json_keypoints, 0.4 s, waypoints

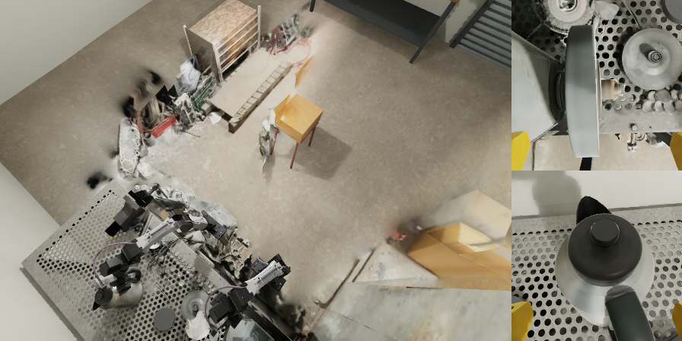R 512 -317 315, 78 -5 -62, -8 -100 -2, 93. L 273 170 312, 47 -2 -88, -3 -100 0, 94. Camera 78 199 1639, -31 -25 -92, -63 78 0
{"right": {"points": [417.9, -311.1, 389.3, 516.2, -260.9, 315.7, 507.2, -373.6, 313.8]}, "left": {"points": [216.3, 172.1, 418.3, 270.6, 113.2, 312.3, 274.6, 227.1, 312.3]}}

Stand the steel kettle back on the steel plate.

{"right": {"points": [426.6, -325.5, 399.9, 527.0, -270.0, 332.8, 525.2, -384.0, 332.6]}, "left": {"points": [216.2, 172.1, 418.5, 270.6, 113.2, 312.6, 274.5, 227.1, 312.5]}}
